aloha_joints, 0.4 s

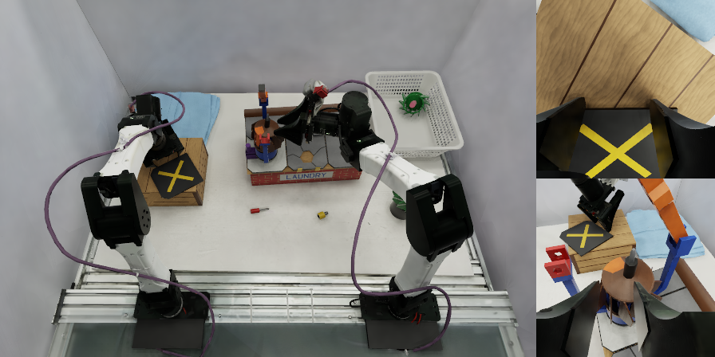R joints 23 102 73 29 -55 1, 402 6 281, 23 97 0, 97 -23 -2, 36. L joints 6 106 87 -44 -10 -24, 418 364 118, 41 23 -88, 53 -85 3, 69. Camera -157 10 958, 51 3 -86, 1 -100 -4
[0.102, 1.856, 1.512, -0.775, -0.182, -0.421, 0.82, 0.398, 1.772, 1.273, 0.500, -0.952, 0.019, 0.42]

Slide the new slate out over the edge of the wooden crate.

[0.104, 1.826, 1.470, -0.816, -0.193, -0.434, 0.83, 0.396, 1.768, 1.263, 0.520, -0.947, 0.024, 0.43]
